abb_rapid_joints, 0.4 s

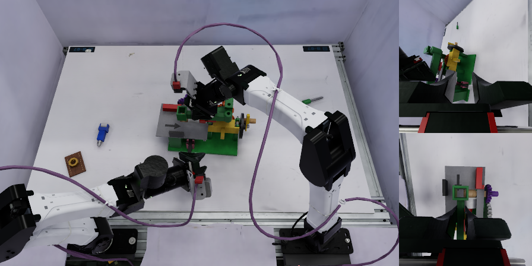R joints 38 110 97 -42 -30 -37, 338 40 178, 7 71 -70, 100 -10 1, 16. L joints -61 63 20 26 2 48, 195 11 153, 43 -85 -29, -71 -12 -69, 37. Camera -155 3 955, 48 2 -88, 0 -100 -2
T_ROB_R: MoveAbsJ [37.8,109.9,97.5,-41.7,-30.2,-37.1], vmax, fine, tool0;
T_ROB_R: g_MoveTo 16.1;
T_ROB_L: MoveAbsJ [-60.7,63.0,20.4,25.8,1.9,48.2], vmax, fine, tool0;
T_ROB_L: g_MoveTo 37.4;

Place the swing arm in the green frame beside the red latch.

T_ROB_R: MoveAbsJ [37.5,110.5,98.2,-42.3,-30.4,-37.2], vmax, fine, tool0;
T_ROB_R: g_MoveTo 0.0;
T_ROB_L: g_MoveTo 37.3;
